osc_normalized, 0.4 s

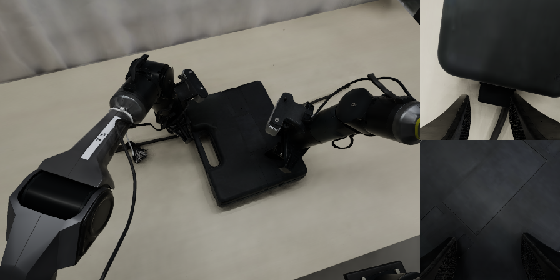R 339 -184 74, 29 37 -88, 80 -60 1, 55. L 460 26 42, 16 -10 -98, -93 -35 -11, 33. Camera 80 27 656, 45 -10 -89, -22 -98 0

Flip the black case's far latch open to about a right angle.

[0.048, 0.000, 0.080, 0.012, -0.065, -0.013, -0.11, 0.008, -0.004, 0.001, 0.017, 0.001, -0.003, 0.00]
